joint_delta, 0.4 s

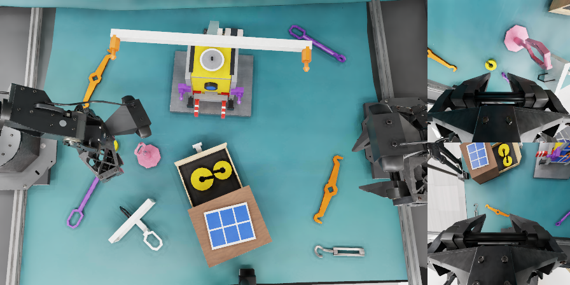R joints 26 -45 45 -4 64 29, -86 -265 214, -13 41 -90, 99 1 -14, 63. L joints -4 -10 49 -2 54 -30, -25 238 55, -3 5 -100, -89 -46 0, 45. Camera -150 0 778, 20 -1 -98, -2 -100 0

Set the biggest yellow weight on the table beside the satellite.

L432533376446587346501
